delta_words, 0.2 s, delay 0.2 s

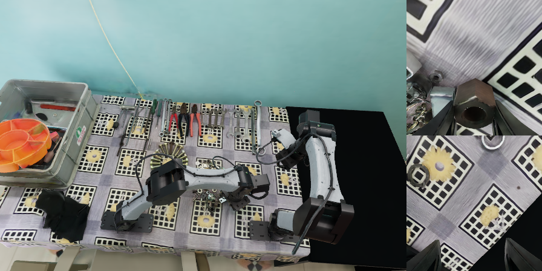R 316 793 384, -10 99 12, 82 1 58, 57. L 129 945 273, -1 100 0, 55 1 -83, 34. Camera 977, 1 85 53, 100 -1 0

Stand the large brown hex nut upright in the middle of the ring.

R right 0 tipaway 0 open 1 L up 11 tipaway 0 close 16
